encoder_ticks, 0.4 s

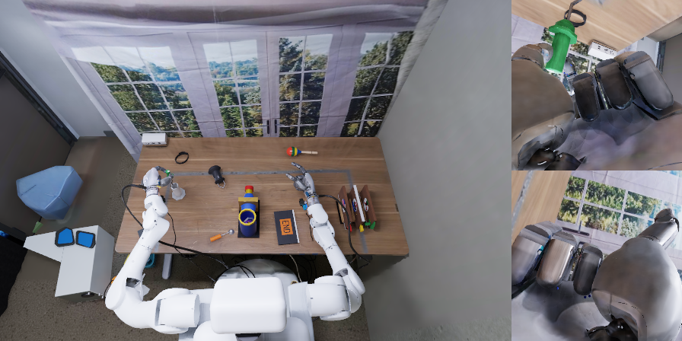R joints -52 -30 -19 -82 37 15 0, 642 -211 191, 47 87 15, -83 37 43, 95, tips -59 -116 225, -58 -230 224, -17 -149 123, 4 -150 118, 19 -160 112. L joints 53 56 6 -118 -4 50 6, 648 376 244, 51 -34 -79, 57 82 1, 15, tips -64 148 220, -66 174 223, -35 144 125, -13 145 122, 3 153 113. Camera -113 -18 1442, 53 -2 -85, -7 -100 -2
1456,1701,1832,1118,2472,2217,2050,95,-59,-116,225,-58,-230,224,-17,-149,123,4,-150,118,19,-160,112,2656,2690,2117,710,2005,2612,2116,15,-64,148,220,-66,174,223,-35,144,125,-13,145,122,3,153,113

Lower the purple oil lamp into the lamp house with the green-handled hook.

1456,1701,1832,1118,2472,2217,2050,95,-59,-116,225,-58,-230,224,-17,-149,123,4,-150,118,19,-160,112,2632,2661,2146,757,2016,2605,2139,0,-64,148,221,-66,174,223,-35,144,125,-13,145,122,3,153,113
